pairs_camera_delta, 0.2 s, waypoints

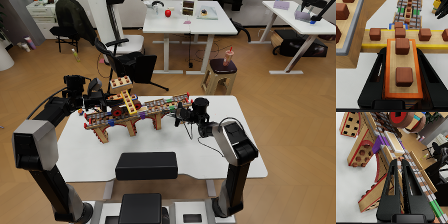R -19 0 739, -97 -16 18, 17 -98 7, 5. L -228 -63 704, 87 -14 48, 44 68 -59, 31. Camera 804, 1 -63 -78

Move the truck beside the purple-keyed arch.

R: position x=+0 y=+0 z=+0 rotation rx=-0.1 ry=+0.0 rz=+0.0 grip=-1 | L: position x=+28 y=-7 z=-2 rotation rx=+1.4 ry=+2.8 rz=+3.5 grip=-31
